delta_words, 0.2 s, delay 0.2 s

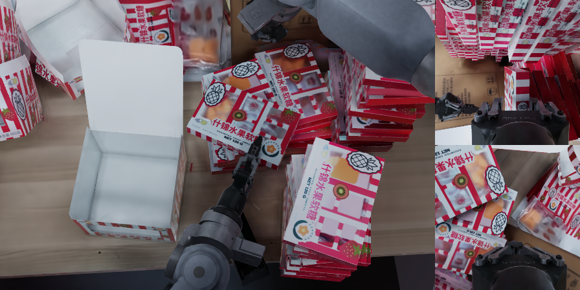R 74 912 623, -17 95 25, -63 -30 72, 0. L 82 980 408, 38 24 89, -10 97 -22, 45. Camera 1191, 0 92 39, 100 0 0

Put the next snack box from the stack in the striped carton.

R right 0 tipaway 0 L left 8 up 19 near 12 ccw 1 tipleft 1 close 35
